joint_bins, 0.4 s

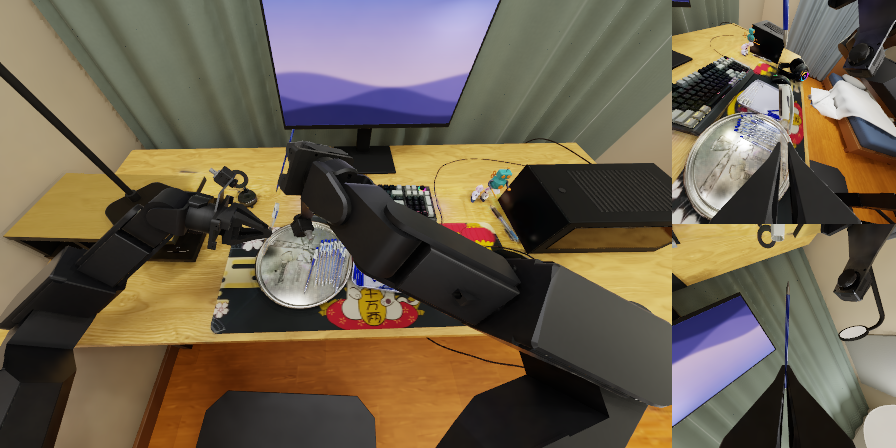R joints -109 43 77 -110 43 43 -6, 620 -80 349, 80 59 -12, -47 73 50, 2. L joints 73 -30 -55 94 107 -10 -59, 560 -13 197, 0 -93 -38, -92 -15 37, 7. Torso joints 197. Base. Camera 298 -163 594, 58 2 -81, 3 -100 0

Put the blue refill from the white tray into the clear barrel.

130 128 128 126 128 128 129 4 128 128 128 128 128 128 128 0 128 128 128 128
